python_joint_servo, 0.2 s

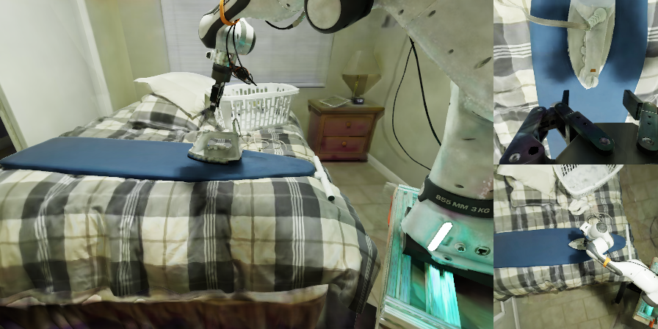R joints 12 47 -36 -73 41 121 -59, 779 -135 343, 23 12 -96, -48 88 0, 74. Camera 148 587 572, 48 -75 -46, -84 -55 1
arm.servo_j([0.208, 0.821, -0.629, -1.282, 0.712, 2.106, -1.031])
arm.gripper.move(0.074)

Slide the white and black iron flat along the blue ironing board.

arm.servo_j([0.240, 0.777, -0.649, -1.359, 0.703, 2.111, -1.045])
arm.gripper.move(0.075)
